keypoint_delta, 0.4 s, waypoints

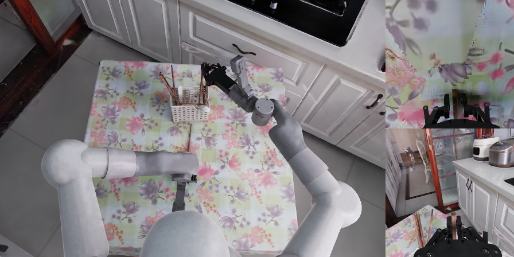R 47 942 637, -69 8 72, 73 7 68, 7. L -25 1224 311, 1 100 7, -100 0 9, 19. Camera 1243, 0 92 40, 100 -1 0

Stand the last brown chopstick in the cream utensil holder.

R498515500505501504495500495 L500503500504500501495500502
